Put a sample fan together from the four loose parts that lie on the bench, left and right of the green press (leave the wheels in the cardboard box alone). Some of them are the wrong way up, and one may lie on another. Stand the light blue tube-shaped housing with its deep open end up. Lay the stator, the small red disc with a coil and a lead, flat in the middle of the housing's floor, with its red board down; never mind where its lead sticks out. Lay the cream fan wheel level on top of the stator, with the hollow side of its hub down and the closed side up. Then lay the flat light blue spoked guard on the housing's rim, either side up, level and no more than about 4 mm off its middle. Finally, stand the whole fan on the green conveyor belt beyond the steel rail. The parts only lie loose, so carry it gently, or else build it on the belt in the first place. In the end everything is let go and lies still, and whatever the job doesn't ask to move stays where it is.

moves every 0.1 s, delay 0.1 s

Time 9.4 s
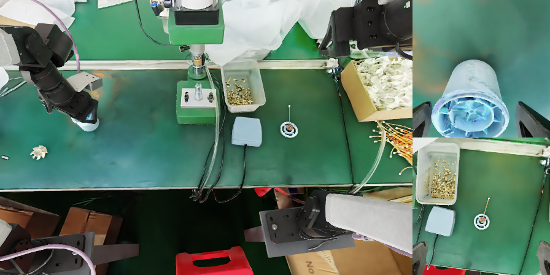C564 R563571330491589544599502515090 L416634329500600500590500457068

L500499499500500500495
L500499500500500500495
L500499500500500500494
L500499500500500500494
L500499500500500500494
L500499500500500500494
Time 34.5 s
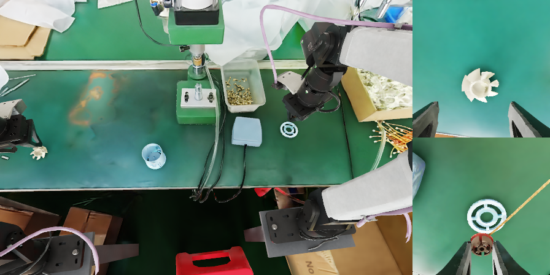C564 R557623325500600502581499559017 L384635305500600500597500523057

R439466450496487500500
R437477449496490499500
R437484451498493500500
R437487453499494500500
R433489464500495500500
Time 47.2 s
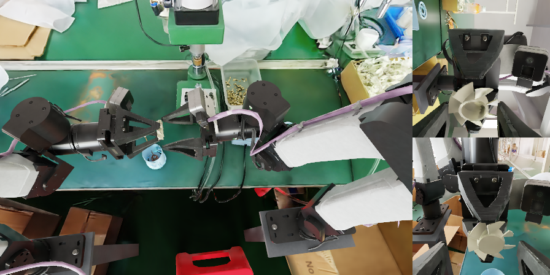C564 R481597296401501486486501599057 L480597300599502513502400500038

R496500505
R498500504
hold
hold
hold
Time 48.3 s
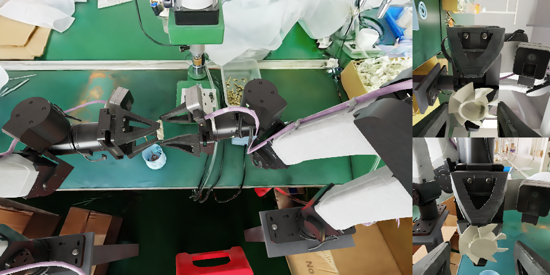C564 R480597298401501487487502599048 L480597300599502513502400500038

R500500500501500500494
R500499500501500500494
R500500500501500500494
R500499500500500500494
R500499500501500500494
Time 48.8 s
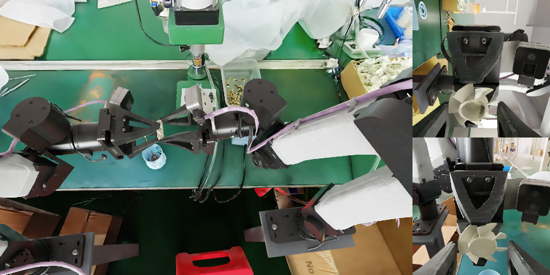C564 R480597298401501488488502599038 L480597300599502513502400500038

R500499499501499500494
R500499499501499500495
R500499499501499500495
R500499499501500500507 L500500500500500500519
L500500500500500500519
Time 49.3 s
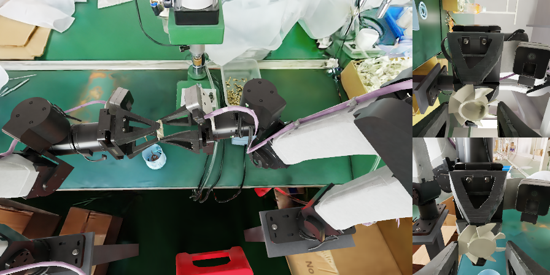C564 R480597298401502488488502599038 L480597300599502513502400500041

L500500500500500500512
R501497499
R501497499
R500497499
R502499500 L494500499
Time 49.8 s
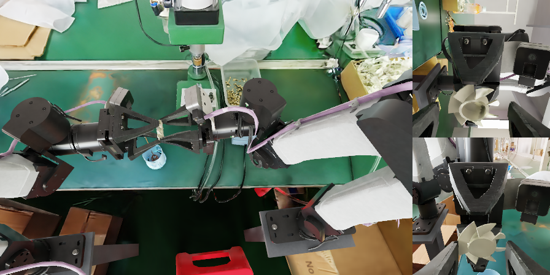C564 R480597298401502488488501599038 L480597300599502513502400500056

R504500500 L488500499
R509500500 L475500497
R514500502 L465500497
R511504500498500497500 L466501498501498502500
R507510499497501493500 L473503498502496504500
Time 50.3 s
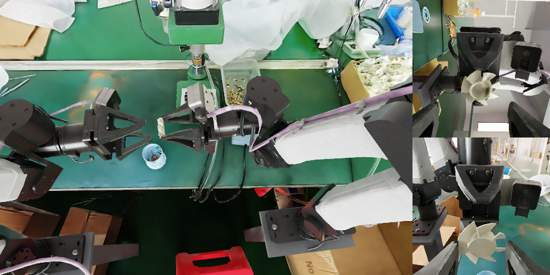C564 R481595299401501488488499599038 L472596300599501516501400500056

R501515497496502487500 L475506501503492508500
R499519499495503483500 L471510505503488511500
R495521500494505479500 L466514509502484514500
R493526502493507475500 L464520510500482516500
R493533503492509469500 L462524511498482518500
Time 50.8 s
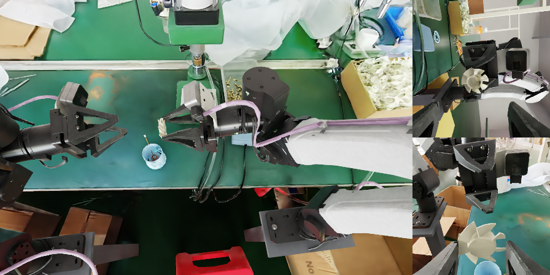C564 R481595298401513490490501600038 L460593301595506530510401488056

R494538503491510465500 L461525512497482520500
R495542504491512459500 L458521514497483523500
R497546503491513455500 L456517514497484525500
R498551503490514449500 L448517514496485530500
R501558503489516444500 L442520512494485534500
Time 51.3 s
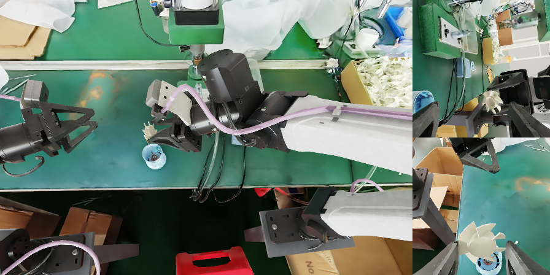C564 R473600299412548498502508600038 L443596307580526554537407491056

R507561502489517441500 L434522511490489539500
R513559501490518440500 L429525509486493543500
R519554500491518444500 L430525506482500542500
R523549500491517447500 L434525502479505539500
R528542498492515454500 L445522496479510532500
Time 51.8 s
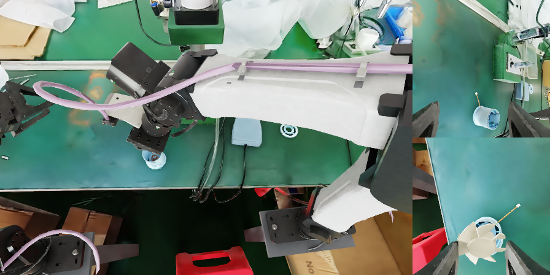C564 R466614300456590502522508597038 L416599316549562561575434506056

R528535497493514460500 L452518494479511526500
R528527495494511467500 L464515491482511519500
R524521494495509473500 L472512491484509514500
R521516494496506481500 L484508489488507508500
R519513495497505486500 L492506490491504504500
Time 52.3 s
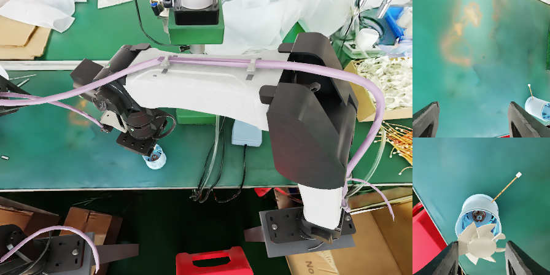C564 R467622300491600501534503594038 L400604318533584544592461507056

R517511495498503490500 L496504491494502501500
R513510497498503492500 L497503494495500500500
R510510497498502493500 L498502495496500499500
R510510497498502493500 L498501496496499499500
R508509497498502494500 L498501497496499499500
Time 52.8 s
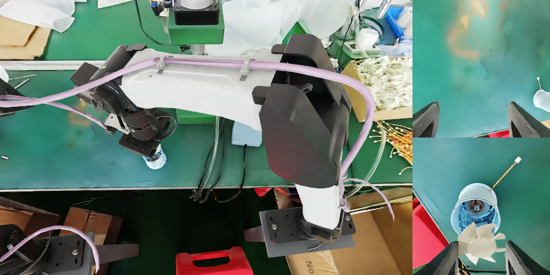C564 R470623300497600500537501593038 L399605317531587539593464506056

R505507498499501496500
R502503499
hold
hold
hold
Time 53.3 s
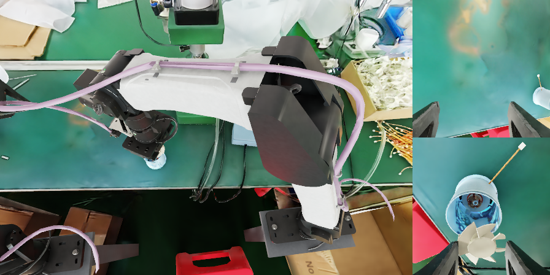C564 R472625299501600499538501593038 L398605316532588537593463508056

hold
R493500499
R489501499
R487501499
R493504499
R499504499
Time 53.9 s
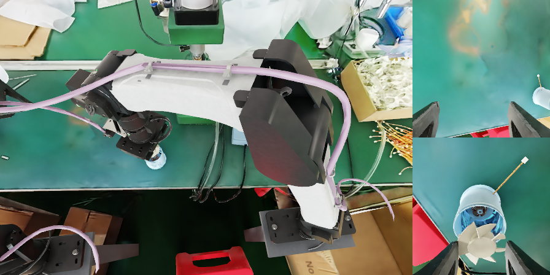C564 R468625299500600499537500593038 L398605316531588537593463508056

R501505499
R501506500
R501508499
R501509499
R501511499
R502512499
R503513499
R503513499
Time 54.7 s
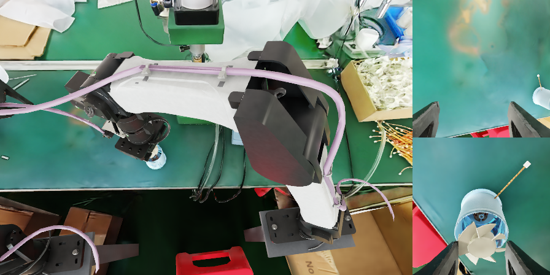C564 R468626299500600499538500593038 L398605316532588537593463508056

R502511499
R502509499
R502508499
R503508499
R503508499
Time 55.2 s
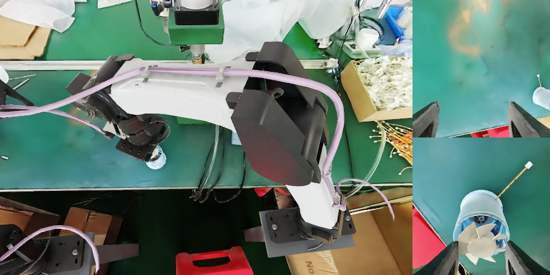C564 R468627299500600499538500593038 L398605316531588537593463508056

R503507499
R501504499
hold
hold
hold
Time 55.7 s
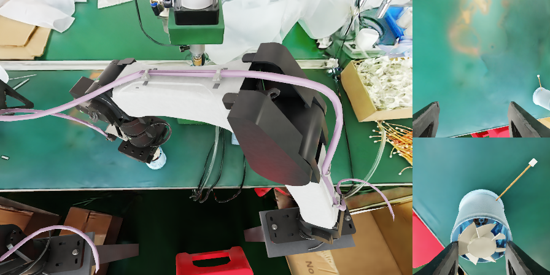C564 R468629299501600499538500593038 L398605316531587537593464507056

hold
hold
R501500500500500500514
R501500500500500500509
hold
hold
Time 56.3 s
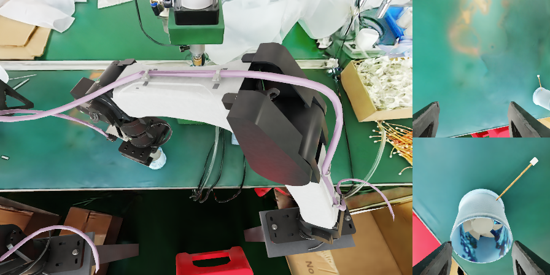C564 R468629299501600499538500593048 L398605316531587537593464507056

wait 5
R499497500
R499495500
R500491500
R500487500
R499479500
R498471501
R511468504500503501500
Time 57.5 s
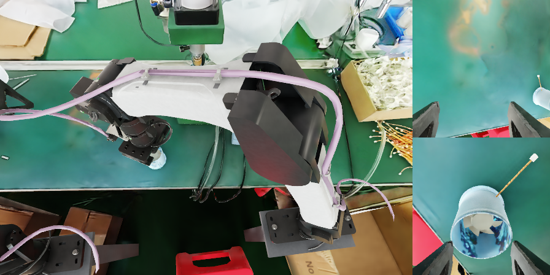C564 R469628299502600499538501593047 L398605316531587537593464507056

R526470505500505501500
R549468506500508500500
R563464508500511501500
R572466506500513502500
R575472501501514502500
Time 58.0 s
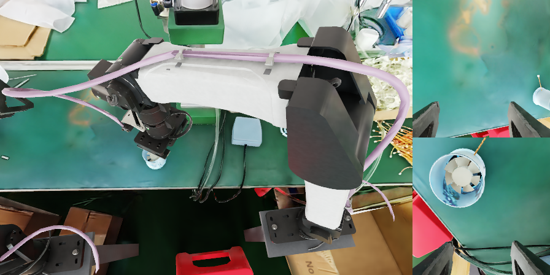C564 R482619300502600498544500590047 L398605316531587537593464508056

R576482493500513501507
R575488489501513502507
R574492496501513502508
R573494505501513502505
R568496521501512502507
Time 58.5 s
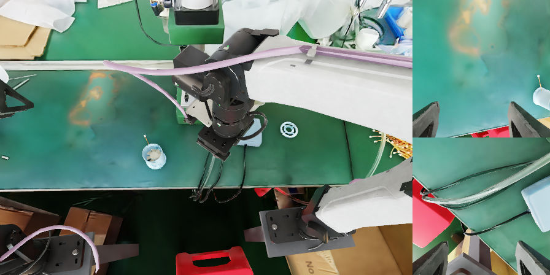C564 R518614299501600498564501577057 L398605316531587537593464508056

R567500530501510501500
R566504535500508501506
R565505536500506501500
R563509537501504501505
R561514538501503501500
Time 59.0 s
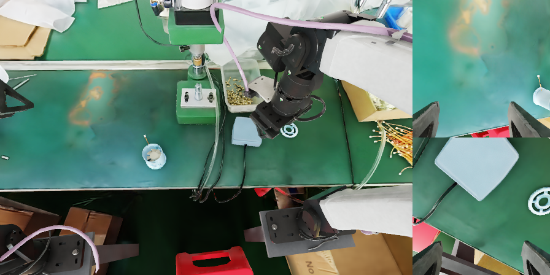C564 R546616313500600498580501559066 L398605316531587537593464508056

R550526533501502501500
R539533529502502501500
R523536521503501501500
R513538515503501501500
R507531512504501500500
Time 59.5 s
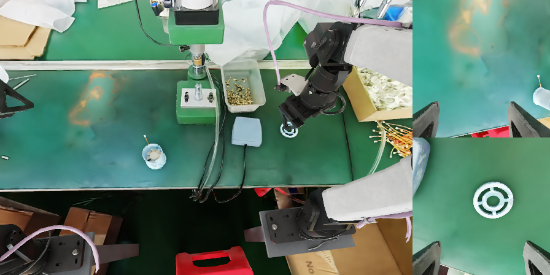C564 R561627321500600495585502552067 L398605316531587537593464508056

R505524512504501500500
R504513511504501500500
R503506509503501501500
R502502505
R502501502
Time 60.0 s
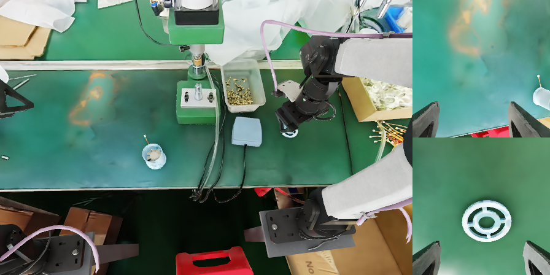C564 R562635324500600498586501551067 L398605316531587537593464508056

R502501500
R502501500
hold
hold
hold
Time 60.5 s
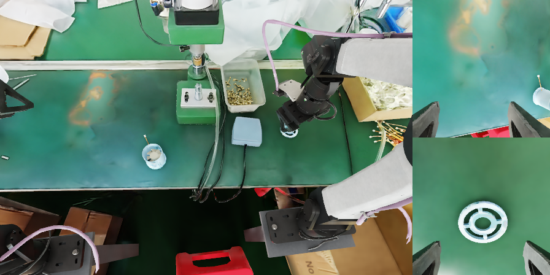C564 R563635325500600498586501550067 L398605316531587537593464508056

hold
hold
R500506500
R501511500
R501512499
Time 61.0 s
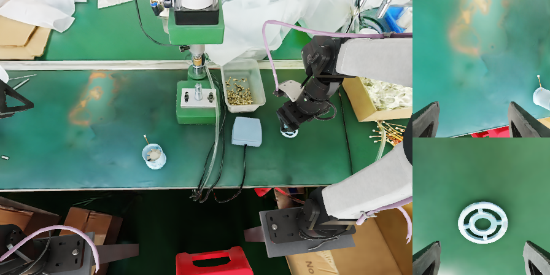C564 R563636324500600498586501551067 L398605316531587537593464508056

R501512500
R500510502
R500510503
R500507502
R500507502
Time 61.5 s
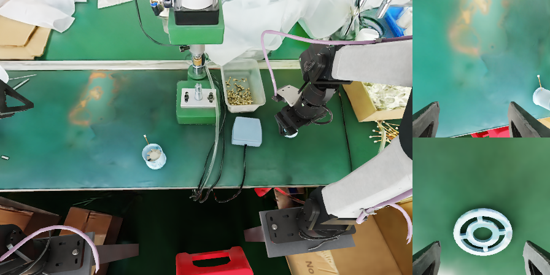C564 R563641324500600497586502551067 L398605316531587537593464508056

R500507502
R500507501
R500506500
R500504500
R499503500
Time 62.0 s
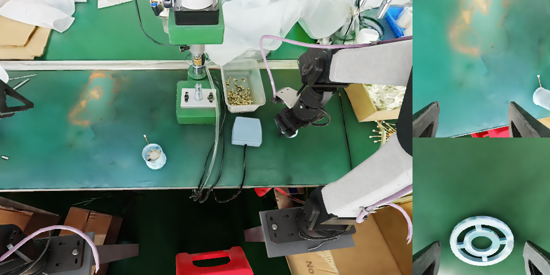C564 R563643324500600498586501551067 L398605316531587537593464508056

R499502500
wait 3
R499502499
R499502499
hold
hold
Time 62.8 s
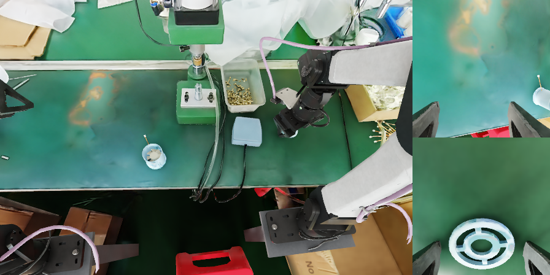C564 R563643324500600498586501551067 L398605316531587537593464508056

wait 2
R500501500501500500495
R500501500501500500495
R499501499500500500494
R499501498500500500494
R499501498500500500494
R500501498500500500494
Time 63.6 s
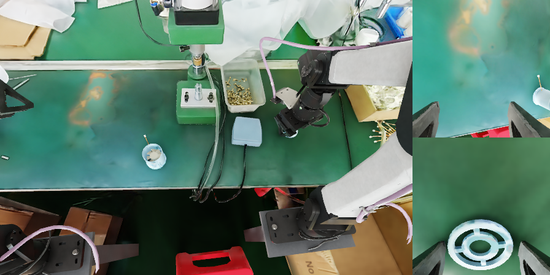C564 R563643325500600499586501551059 L398605316531587537593464508056

R500501498500500500494
R500501498499500500494
R500501498499500500494
R500501498499500500494
R500501498499500500495
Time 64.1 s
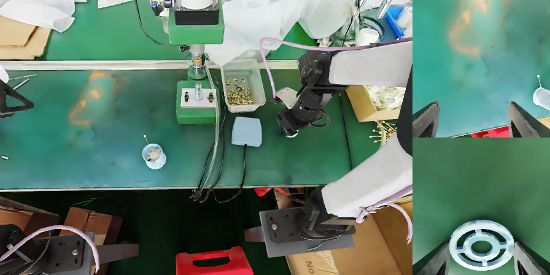C564 R563643325500600499586501551051 L398605316531587537593464508056

R500501498499500500495
R500501498499500500507
R500501498
R500494498
R500487498
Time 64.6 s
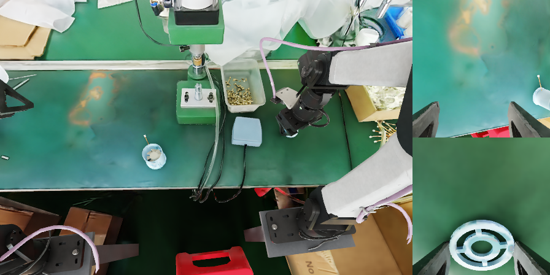C564 R563643325500600499586501551051 L398605316531587537593464508056

R497472496499498500500
R494457495499495500500
R487437496501492500500
R480424496503489500500
R464428482501487500500
R452438467499486500500
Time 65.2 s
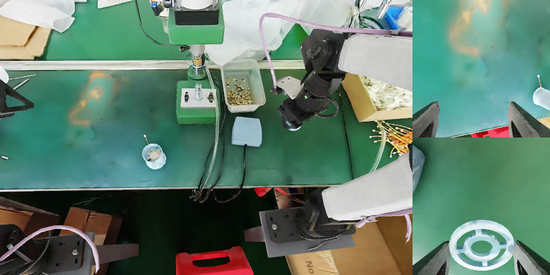C564 R559627323499600501582500557051 L398605316531587537593464508056

R441458455497487499500
R436472451497490499500
R435480453498492499500
R436484456500494499500
R433486468501496500500
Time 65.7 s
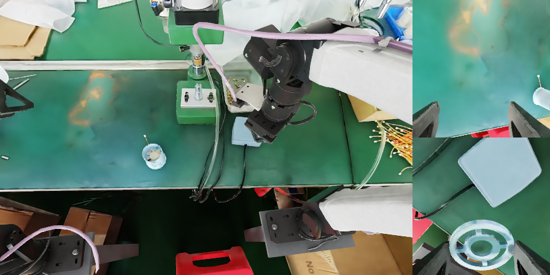C564 R533616306501600497564501577051 L398605316531587537593464508056

R428486479502497501500
R421488499503497502500
R418491510503496502500
R417492515503495503500
R416492514503493503500
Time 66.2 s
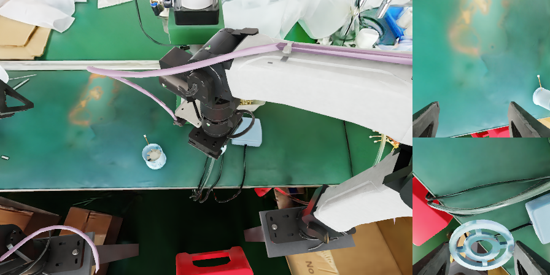C564 R504616299503600497552501585051 L398605316531587537593464508056

R425496506502492502500
R434500498502491501500
R455509494501493500500
R469516493501494500500
R481516497501496500500
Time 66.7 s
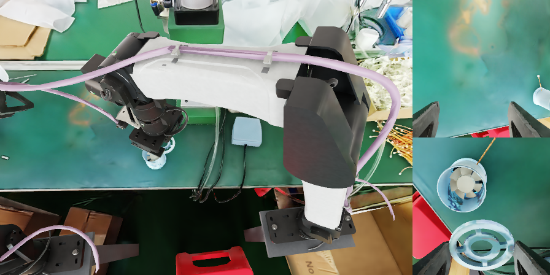C564 R476621299503600498541501591051 L398605316531587537593464508056

R483514501502497502500
R486506502502497503500
R488500502502498503500
R492497501502498502500
R493497500
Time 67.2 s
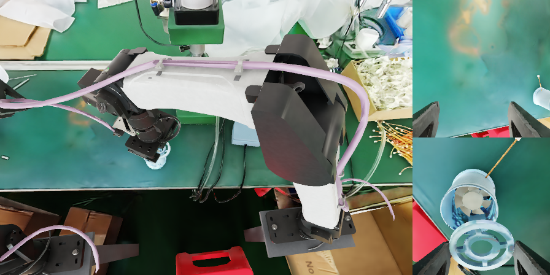C564 R473625299502600498540501592051 L398605316531587537593464508056

R494497500
R494497500
R494497501
R495497502
R496497503
R498497502
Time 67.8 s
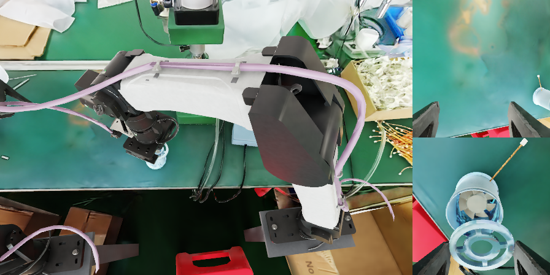C564 R472625299502600498538501592051 L398605316531587537593464508056

R499498501
hold
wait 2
R493500500
R488501500
R486502500
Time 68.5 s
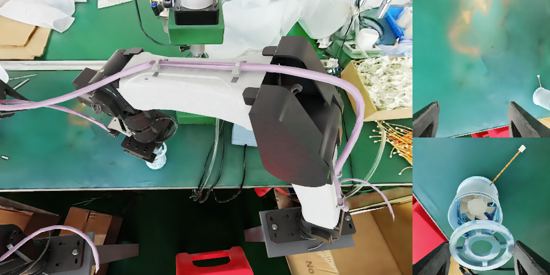C564 R470624299500600499538501593051 L398605316531587537593464508056

R494506499
R502507498
R505508498
R505509499
R505511499
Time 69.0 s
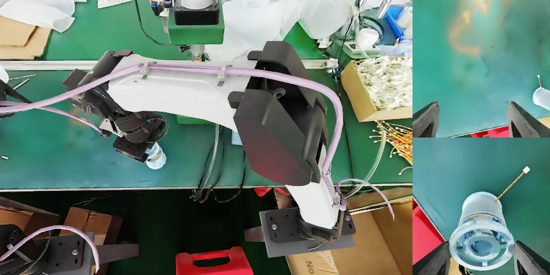C564 R466625299499600499536501593051 L398605316531587537593464508056

R505514499
R506515498499501498500
R507515498499501497500
R506512498499502497500
R505510499
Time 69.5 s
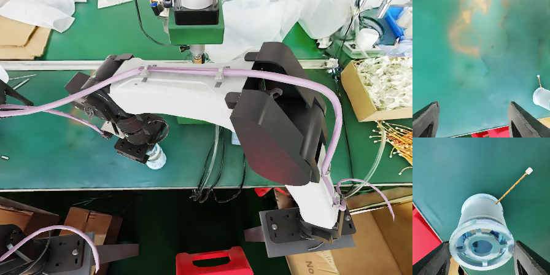C564 R467627299499600499536501593051 L398605316531587537593464508056

R506508499
R505507499
R506507499
R506507499
R506507499
R504505499
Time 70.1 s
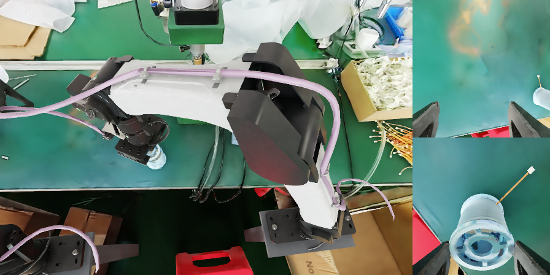C564 R467628299500600499537501593051 L398605316531587537593464508056

R502503500
hold
hold
hold
R501499500500500500521
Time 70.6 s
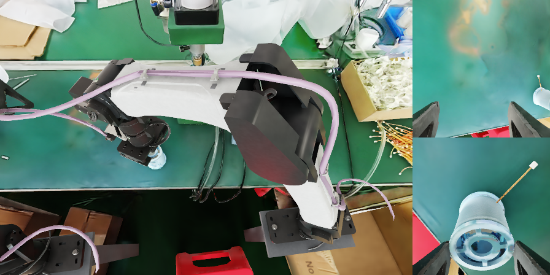C564 R468629299501600499538501593051 L398605316531587537593464508056

R500499500500499500521
R500499500500499500514
hold
hold
hold
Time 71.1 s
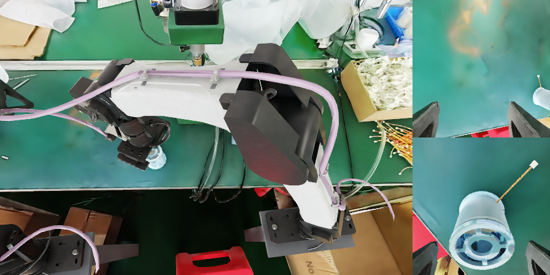C564 R468629299501600499538501593072 L398605316531587537593464508056

R500498500 L509502498502501501500
R500497500 L517504495504501502500
R500494500 L531509490507501504500
R500491500 L542509486510502506500
R507480502502503502500 L553511485514501509500
R513468504503506505500 L559512486517499510500
R530457507506510508500 L559514488517497510508
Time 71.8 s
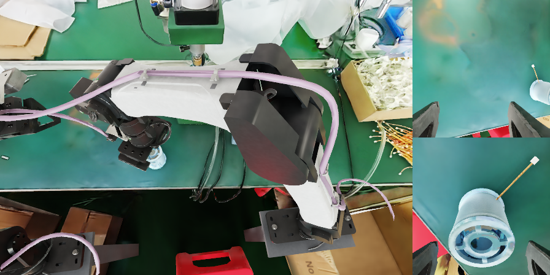C564 R469629299502600499538500592072 L415610309529586541595469498056

R544448509508514511500 L554512492518494510508
R556450513510518514500 L548511497519491509508
R560458515512519515500 L545510498519490508500
R562467512512519515500 L546509499521488507506
R561471510512519514500 L549509499522488507500
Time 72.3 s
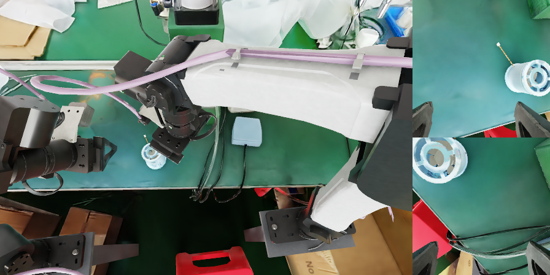C564 R494614300492599508555497583072 L445618298523582553597485482069

R560470509512519515500 L547513499522488506500
R560469509512519515500 L542514501522488505500
R557472507511517514500 L530514505521488502500
R553476505510515512500 L522514508520489500500
R544481502508511509500 L515509510517491498500
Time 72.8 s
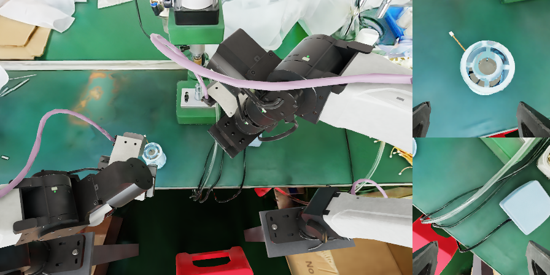C564 R518605303481595523573498568072 L463628293512575564598501480071

R537485500506508507500 L510508509515493497500
R527489499504505505500 L504502507511495497500
R520492498503503505500 L500499505509496498500
R510495497501500504500 L497496505507497499500
R503497497501498503500 L496497503505497500500
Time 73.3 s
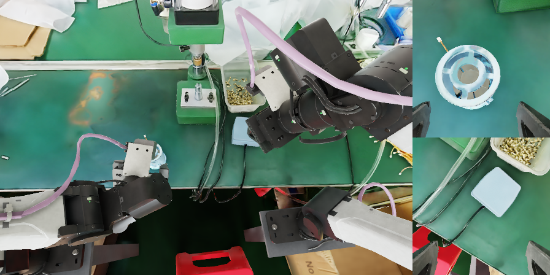C564 R532600304479592533582498557072 L467632295510568573599501486071

R498497498501497503500 L495499502504498501500
R497497499501498503500 L494500501504498501500
R497497499501499503500 L495501501503499501500
R498497499501499503500 L496501500
R498497500
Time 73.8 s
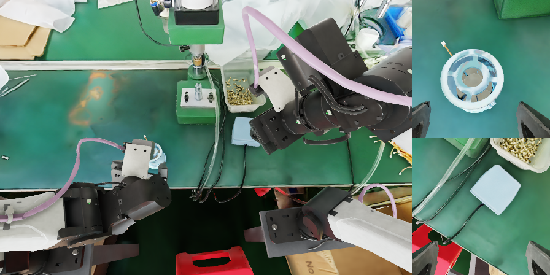C564 R532600304478592532582499558072 L466631296509565575599502487071

R498497500
R498499501
R498499501
R499499502
R499499502
